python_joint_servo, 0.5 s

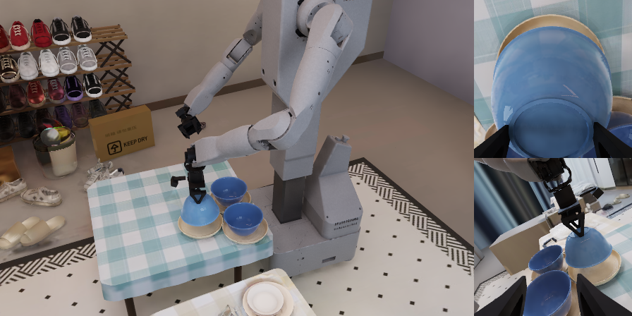R joints -10 -42 44 65 -58 13 76, 430 -189 276, 8 100 3, 89 -6 -45, 44. L joints 47 36 -90 -77 116 41 -45, 504 137 176, 0 -3 -100, -19 -98 3, 71. Torso joints -293. Base. Camera 825 1534 1343, -28 -78 -56, -94 34 0
right.servo_j([-0.168, -0.740, 0.776, 1.139, -1.017, 0.232, 1.331])
right.gripper.move(0.044)
left.servo_j([0.820, 0.622, -1.575, -1.339, 2.021, 0.723, -0.779])
left.gripper.move(0.071)
torso.move(-0.293)
base.move(0.000, 0.000, 0.000)

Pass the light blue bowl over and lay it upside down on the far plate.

right.servo_j([-0.167, -0.742, 0.775, 1.138, -1.019, 0.234, 1.334])
right.gripper.move(0.045)
left.servo_j([0.845, 0.596, -1.626, -1.286, 2.018, 0.709, -0.749])
left.gripper.move(0.031)
